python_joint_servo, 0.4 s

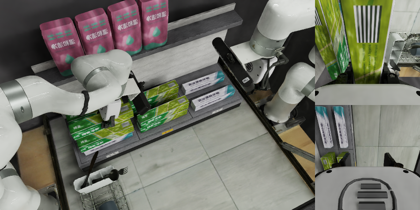R joints 20 -34 -11 64 -8 95 8, 5 -241 406, 0 1 -100, -100 0 0, 67. L joints 18 -7 -1 63 5 88 16, 137 213 265, -1 32 -95, -100 -3 0, 39. Camera -322 210 1070, 47 -21 -86, -40 -92 1
right.servo_j([0.341, -0.591, -0.199, 1.115, -0.134, 1.652, 0.142])
right.gripper.move(0.067)
left.servo_j([0.323, -0.126, -0.020, 1.105, 0.095, 1.543, 0.276])
left.gripper.move(0.039)

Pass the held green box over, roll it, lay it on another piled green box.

left.servo_j([0.325, -0.121, -0.015, 1.042, 0.098, 1.474, 0.276])
left.gripper.move(0.026)
